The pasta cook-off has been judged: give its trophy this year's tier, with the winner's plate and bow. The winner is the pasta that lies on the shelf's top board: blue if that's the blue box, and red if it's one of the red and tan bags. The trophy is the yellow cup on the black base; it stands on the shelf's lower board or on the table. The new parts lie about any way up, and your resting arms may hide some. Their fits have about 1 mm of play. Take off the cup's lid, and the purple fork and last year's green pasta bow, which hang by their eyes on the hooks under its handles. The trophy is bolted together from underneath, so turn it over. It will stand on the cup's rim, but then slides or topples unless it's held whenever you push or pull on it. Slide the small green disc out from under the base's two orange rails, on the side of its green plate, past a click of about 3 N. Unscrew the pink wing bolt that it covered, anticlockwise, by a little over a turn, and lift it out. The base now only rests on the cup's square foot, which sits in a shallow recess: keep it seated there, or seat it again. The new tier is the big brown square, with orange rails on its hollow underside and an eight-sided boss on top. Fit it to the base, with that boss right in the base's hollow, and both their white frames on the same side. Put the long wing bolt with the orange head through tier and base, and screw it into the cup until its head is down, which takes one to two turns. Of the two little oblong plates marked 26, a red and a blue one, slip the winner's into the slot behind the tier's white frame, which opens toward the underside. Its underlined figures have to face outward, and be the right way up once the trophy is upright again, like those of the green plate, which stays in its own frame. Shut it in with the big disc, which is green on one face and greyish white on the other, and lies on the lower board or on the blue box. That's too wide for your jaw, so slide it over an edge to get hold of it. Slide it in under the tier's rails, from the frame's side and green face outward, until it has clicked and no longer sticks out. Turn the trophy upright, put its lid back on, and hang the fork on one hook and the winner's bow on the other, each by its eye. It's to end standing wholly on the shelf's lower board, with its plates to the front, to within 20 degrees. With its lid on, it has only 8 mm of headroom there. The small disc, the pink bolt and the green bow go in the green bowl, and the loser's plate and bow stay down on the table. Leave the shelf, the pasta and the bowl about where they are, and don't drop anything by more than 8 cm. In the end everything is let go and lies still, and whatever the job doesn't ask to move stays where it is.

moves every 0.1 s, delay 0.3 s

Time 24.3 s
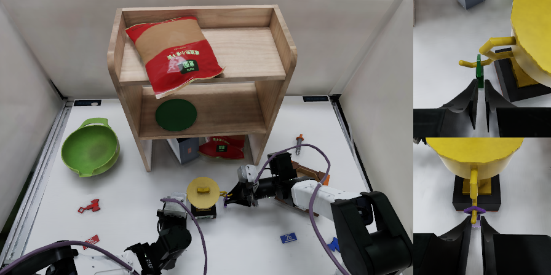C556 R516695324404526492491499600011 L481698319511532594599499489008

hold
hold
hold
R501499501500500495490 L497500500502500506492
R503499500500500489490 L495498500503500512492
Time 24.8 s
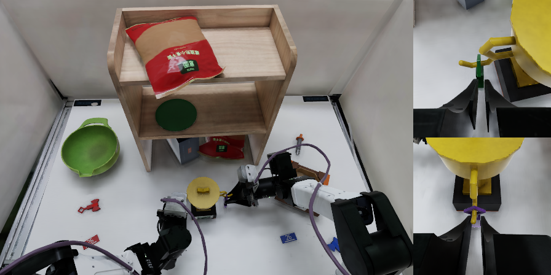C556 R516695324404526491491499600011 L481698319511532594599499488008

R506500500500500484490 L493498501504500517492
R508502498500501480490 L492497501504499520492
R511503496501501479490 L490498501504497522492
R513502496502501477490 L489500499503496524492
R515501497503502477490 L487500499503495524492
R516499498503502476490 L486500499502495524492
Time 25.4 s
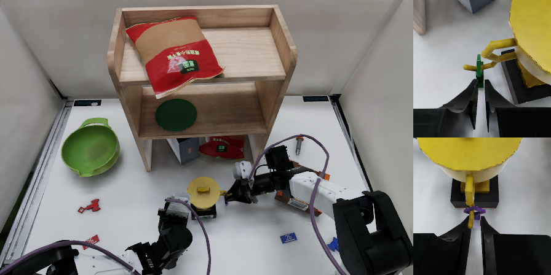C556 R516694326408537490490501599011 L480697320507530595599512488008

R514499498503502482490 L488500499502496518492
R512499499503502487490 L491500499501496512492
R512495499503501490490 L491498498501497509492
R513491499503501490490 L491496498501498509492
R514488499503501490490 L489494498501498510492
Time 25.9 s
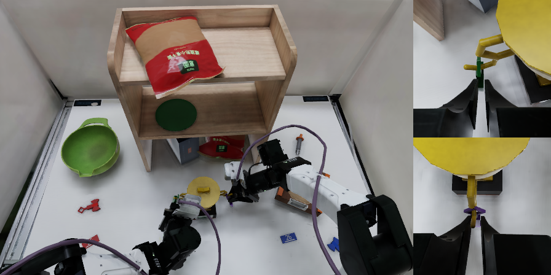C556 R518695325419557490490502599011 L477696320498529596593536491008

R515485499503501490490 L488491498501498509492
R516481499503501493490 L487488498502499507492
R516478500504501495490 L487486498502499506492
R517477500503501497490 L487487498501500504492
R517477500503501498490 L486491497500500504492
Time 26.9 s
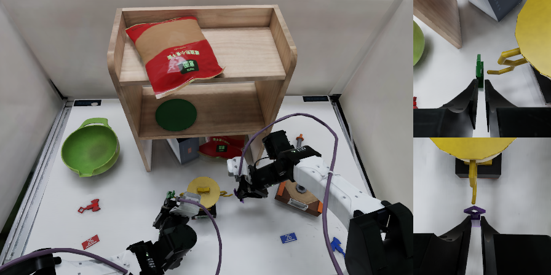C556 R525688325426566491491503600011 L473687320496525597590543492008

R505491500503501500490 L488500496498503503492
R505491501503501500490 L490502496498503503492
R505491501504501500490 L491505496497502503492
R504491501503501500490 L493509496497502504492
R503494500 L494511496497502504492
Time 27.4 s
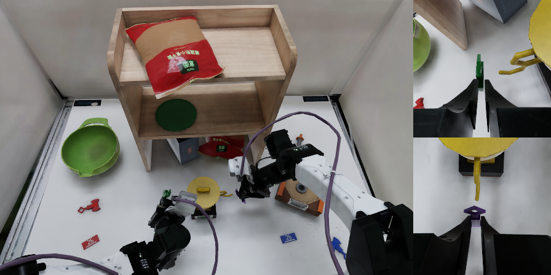C556 R526687325426566490490503599011 L471684320497524597589544491008

L495511496497501503492
R501503500 L494511496497501503492
R500504500 L494510496497501502492
R500503500 L495509497498501502492
R500503500 L497505498
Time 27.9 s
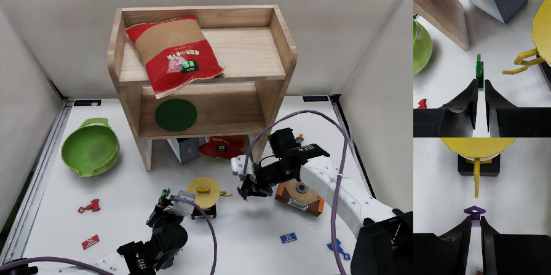C556 R526684325425566493490500600011 L470684320498525597588545490008

R500503500
R500503500
R500503500
R500503500
R500503500
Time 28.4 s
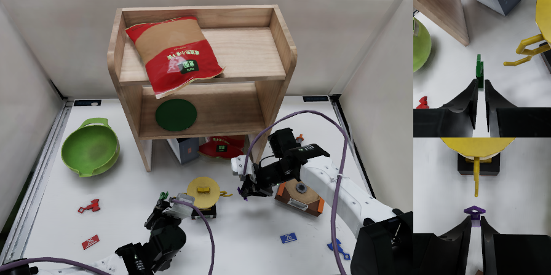C556 R527684325426566493491500600011 L469687319498527596587547488008

R505501485499502493490 L491489500499496497492
R510499471498503487490 L481479501498492495492
R514501450497507476490 L466469505496487491492
R515498434496509467490 L459463509494483488492
R512506425495513457490 L449463518491479485492
R513516425494517450490 L442467522488476484492
R511532434493522445490 L437477529486475483492
R511540444495525442490 L438484532485475482492
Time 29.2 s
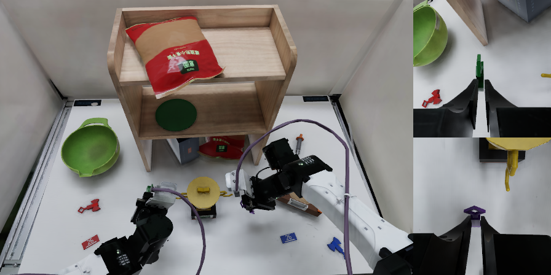C556 R528683309444583495493501600011 L456675322486529595593536503008

R505544462498526445490 L442492538485477480492
R497541476501525449490 L446498543485478479492
R495534492505520465490 L451504549486479479492
R497529499506515477490 L454507554488479478492
R505521501506510488490 L459513557490480479492
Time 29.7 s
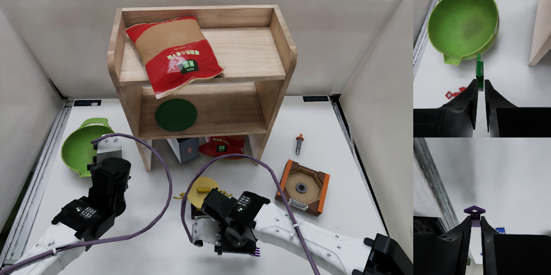C556 R525699286506599490509510599011 L427665337459547578591518537008

R503516503506506494490 L461517559492480479492
R500514503505503497490 L472528550494484483492
R502514501504502497490 L481536541495488486492
R504512499502501497490 L494547523497493491492
R506508498502501496490 L501551513499496494492
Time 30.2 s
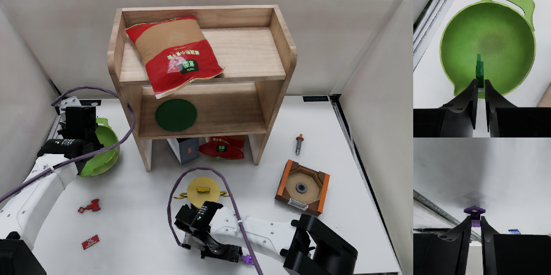C556 R524708286521597492523503597011 L406671359452565558579505561008

R506504499502500497490 L503545509502498496492
R506503498502500496490 L502542508504499498492
R506503498501500496490 L501536510504499498492
R507503498501500496490 L501531512505499499492
R506503498501500497490 L501519512505499499492
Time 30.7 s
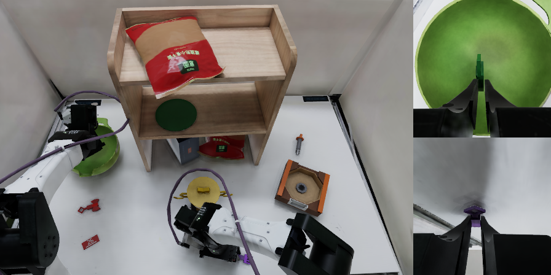C556 R523710286521597493524502597011 L404689362454573551576503565008

R505502498 L500510510504499499492
R503501498 L500504508503499499492
R502501498 L500502507
R502501498 L500503505
R501501499 L500504505
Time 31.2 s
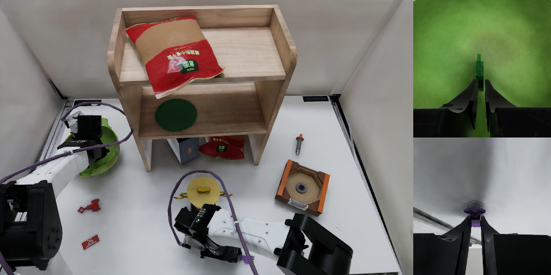C556 R524710286524597495523500597011 L404696364454571553576501564008

L500503504
L500502503
L500500503
L500498503
L500497502
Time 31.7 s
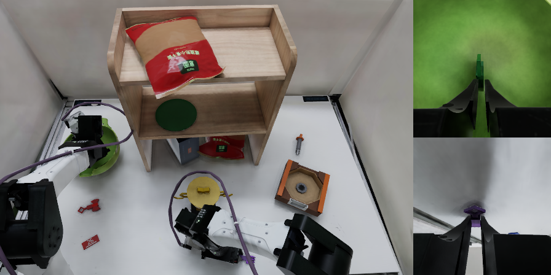C556 R525710286525597494524500597011 L404698364454572553576500565008

L500497502
L500497502
L500497502
L500497502
L500497502
L500498501
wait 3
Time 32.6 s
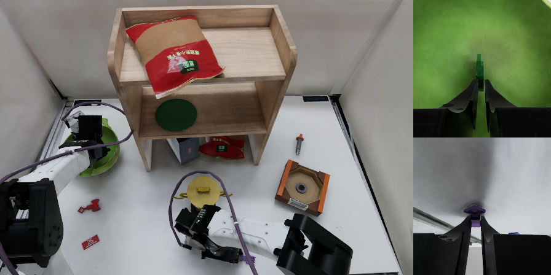C556 R525711286525597494524500597011 L404697365454571554576500565008

R499500500500500500525
R500500500500500500525
R500500500500500500523
hold
R499499502
hold
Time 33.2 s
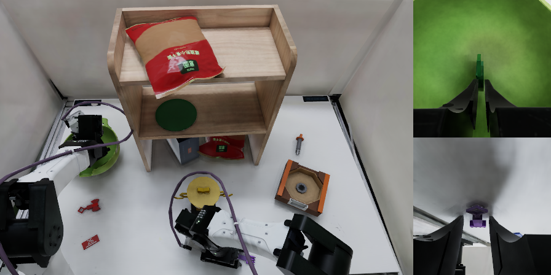C556 R525711285525597493524500597035 L404697365454571554576500565008

hold
R499486501
R499472501
R497456502499499504500
R497440502498498508500
R494427507497496515500
R493422510495495520500
R486421521495492526500
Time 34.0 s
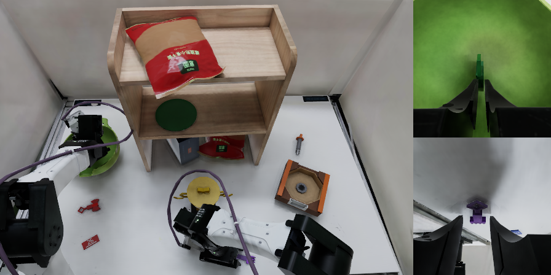C556 R523706286523597494523501597035 L404697365454571554576500565008

R480424528494489529500
R475432536497486531500
R472438540499484531500
R472451542502483529500
R469461543503483528500
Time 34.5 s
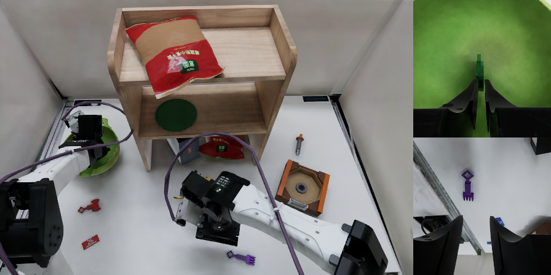C556 R515680298491599494516508598035 L404697365454571554576500565008

R470476540504484523500
R470484538505486521500
R472488532506488518500
R473490529506490516500
R479489520505493513500
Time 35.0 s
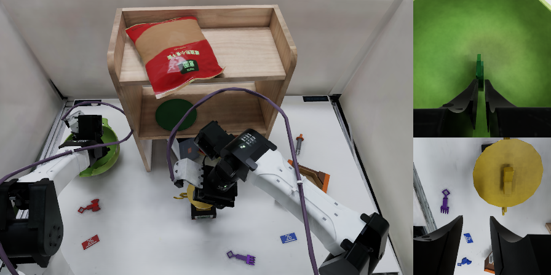C556 R506668316463593495499505600035 L404697365454571554576500565008

R485489512503495510500
R490489505502496507500
R493488503501497506500
R494488503501498505500
R494489502501499505500
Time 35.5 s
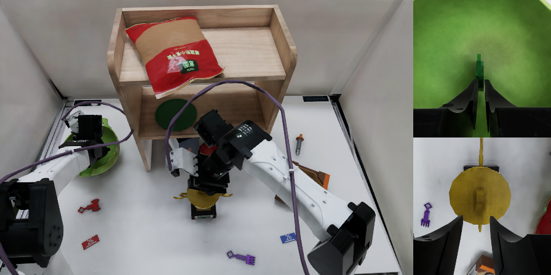C556 R500668322454589495492501600035 L404697365454571554576500565008

R496491501500499504500
R498495500
R500496500
hold
R501502498
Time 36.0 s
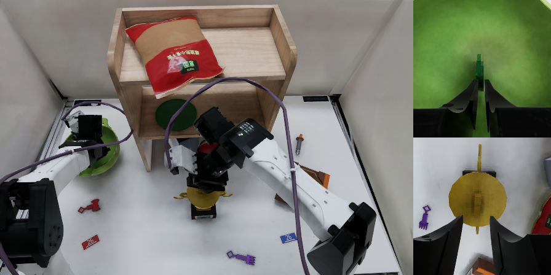C556 R499666323451587495490500600035 L404697365454571553576500565008

R502503498
R502502498
R502502498
R501502498
R501502499
hold
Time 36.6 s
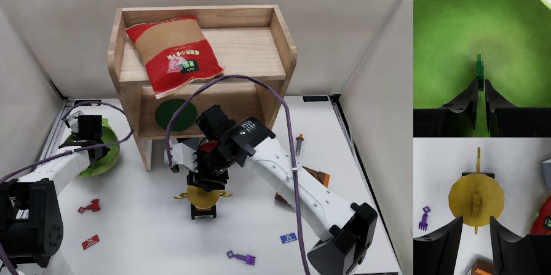C556 R499665323450586495490500599035 L404697365454571553576500565008

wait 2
R499510500500502499500
R498516500499503498500
R497520501499504498500
R495512502501504499500
R494510504502504500500
R495509505503503500500
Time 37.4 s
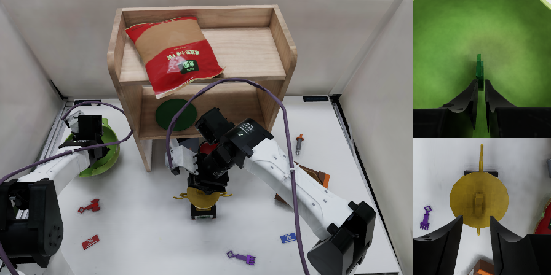C556 R499669322452587493491503600035 L404697365454571553576500565008

R495510504502503500500
R495506503503502500500
R494505503503502500500
R494506503503502500500
R494508502
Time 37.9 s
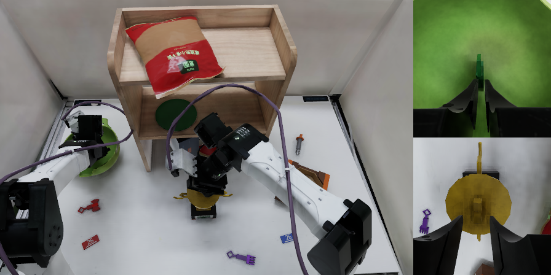C556 R499673323452587494494503600035 L404697365454571553576500565008

R496507502
R496504502
R497501503
R497499503
R498500502
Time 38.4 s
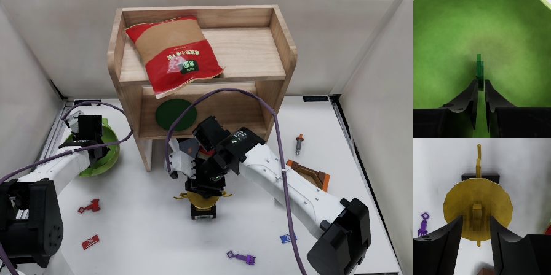C556 R498675323452587494494503600035 L404697365454571553576500565008

R498500501
R498500501
R499498501
R499498501
R500498500
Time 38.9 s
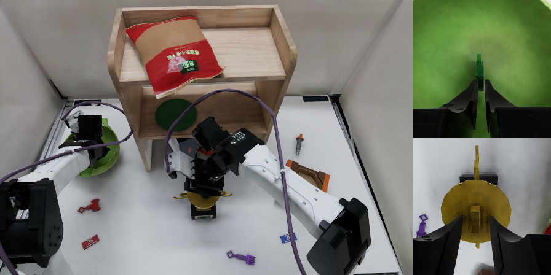C556 R497676323452588496495502600035 L404697365454571553576500565008

R501498500
R501498499
R501498499
R501498499
R501498499500499500464
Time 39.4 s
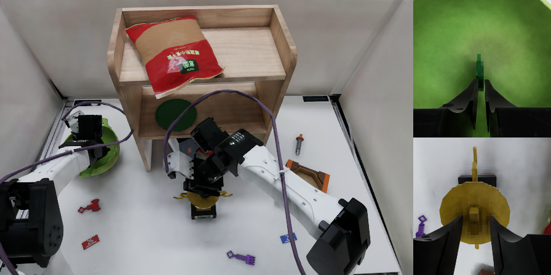C556 R497676323452588497495501600035 L404697365454571553576500565008

R501498499500499500464
R501498499500499500476
R501498499500499500491
R501498499500499500491
R501498499500500500491
R500498499
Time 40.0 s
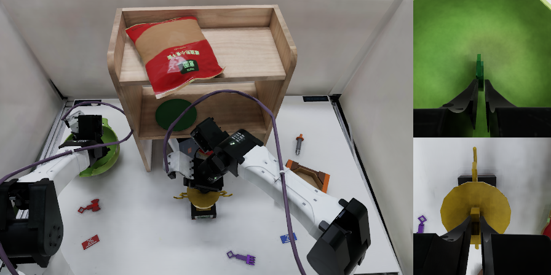C556 R497676323452588497495501600010 L404697365454571553576500565008

R500498499
R500498499
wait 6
R500492500 L500500500500500500522
R500485500 L500500500500500500522
R505478497500499501491 L500484500500500500520
R509474495 L500467500
R521479488500497501491 L500445499
R529482482500496501491 L500423503503501500500
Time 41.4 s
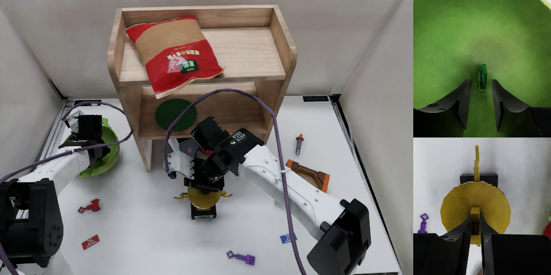C556 R498673323452588497495501600010 L404697365454571553576500565029

R544489478501494501491 L501421489504513501500
R556498475499493501491 L502432471501525501500
R559511477499491500491 L514459452497541501500
R555519481499490501491 L526480445495553501500
R550531486499488501491 L545499446494563501500
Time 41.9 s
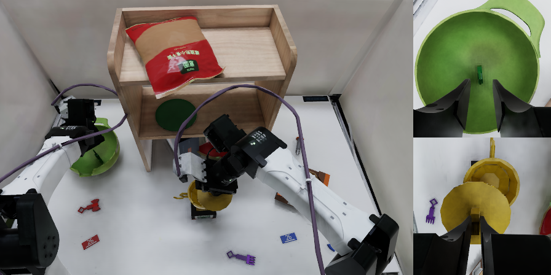C556 R510666316453588496491500600010 L404675364457569559580498560029

R546539490498487501491 L558505452495569501500
R543551497499486502491 L569506457497571501500
R540560503500485503491 L576505459498571500500
R530563510501486504491 L582507460499570499500
R520561516502487504491 L587509460499568499500
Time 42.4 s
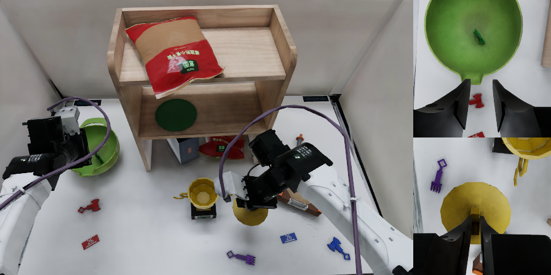C556 R533675309456589490483503599010 L414668343497571570600502503029

R507555519503489505491 L595513461498567498500
R500554517502492504491 L596514461498565497500
R497545512501495504491 L589514466498558497500
R496536508500497504491 L581514471497551496500
R497528506500498504491 L567511478498540496500
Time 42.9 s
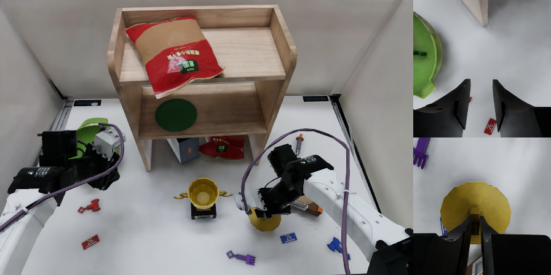C556 R543695312457589486471502596010 L443670331544573553574504433029

R497525503498499503491 L558504485499533495500
R498520500497500503491 L550498491501526495500
R499517499496501503491 L546496494501523494500
R499514497496501502491 L542498494500520494500
R499513496495501502491 L539499495499518494500
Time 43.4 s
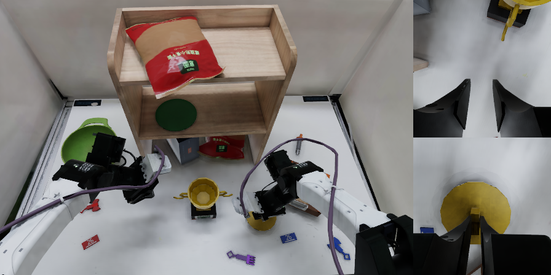C556 R542702315457589487468498595010 L466677324562575524534502406029

R500513496495501502491 L537498496499516495500
R500513495495500502491 L537498497499516495500
R500512495495500502491 L529496497499512494500
R500507497497500501491 L521495496499509494500
R499502499 L514494496498506494500
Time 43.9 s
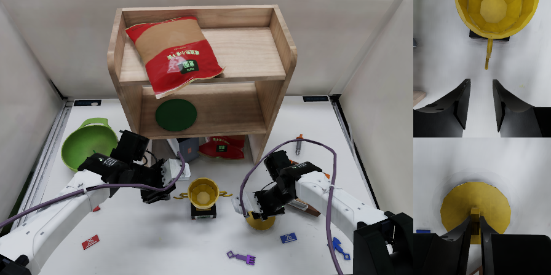C556 R542704315456589487469499595010 L477679323565575513517502401029

L513493497498505494500
L512493497498505494500
L512493497498505494500
L511494497499504495500
L508497497498503497500
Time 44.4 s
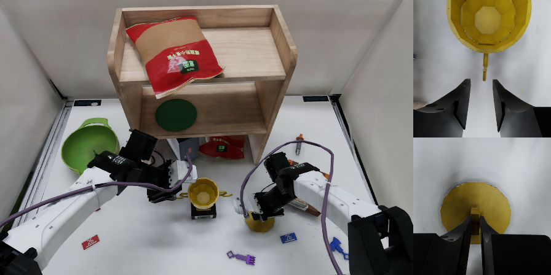C556 R542706314455588485469501595010 L480679323566575510513502401029

L505499497499502498500
L502500498
hold
hold
hold
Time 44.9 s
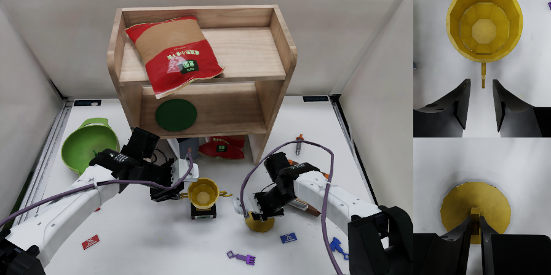C556 R542706314455588485469501595010 L483678323570572507509501400029

L498501499
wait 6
R500500500500500500527 L504509499500501500500
R500500500500500500527 L510517499501502500500
R502492500500500500524 L512519500
R504485501 L512516502
R505480501 L508513506
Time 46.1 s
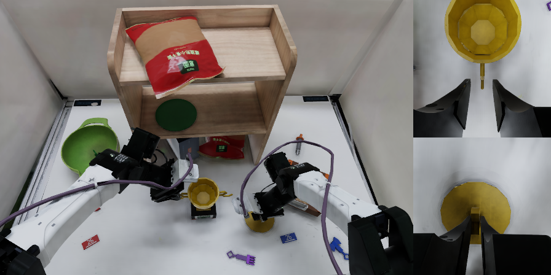C556 R542706314455588485469501595034 L483679322570572506508500400029

R504477505 L505512507
R503479506 L504511506
R503480505503500501500 L503512505
R503481505 L503512504
R503480506503501501500 L503513504
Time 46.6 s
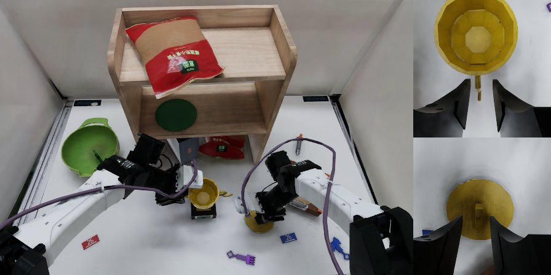C556 R543703313455588482468503595036 L486681321571570506505503400029

R503479507503501501500 L503514503
R503479506503501501500 L503514503
R503481506503500501500 L502513503
R502484505503500501500 L501511504
R501487505504500501500 L501509504
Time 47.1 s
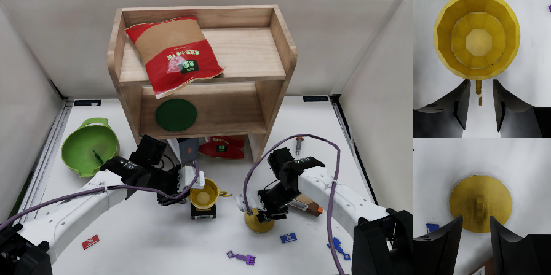C556 R544700314455588482469504595036 L487683322571570506505503400029

R501489505504500501500 L500509504499498501500
R500489506504500501500 L500509504498498501500
R500490505504500501500 L500509503
R500491505503501501500 L500505502
R501493504 L499501502
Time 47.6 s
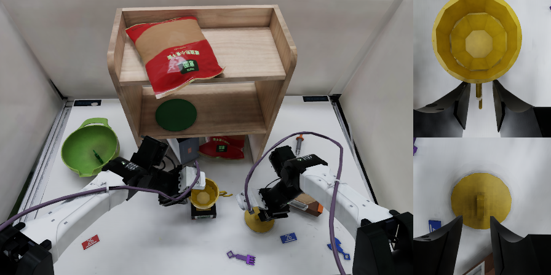C556 R544698314455588482468504595036 L488684322571570506505503400029

R501496503
R500500501
hold
hold
hold
